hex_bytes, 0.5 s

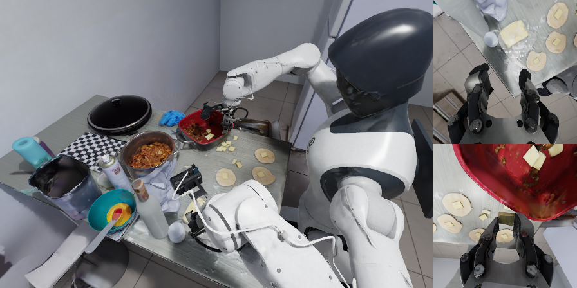R 43 644 726, -12 99 3, 18 -1 98, 27. L -35 517 236, -29 87 40, 81 1 58, 51. Camera 1045, 0 71 70, 100 0 0

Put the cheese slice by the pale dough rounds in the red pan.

970A278F37EE83792CFFF800800800800800800948
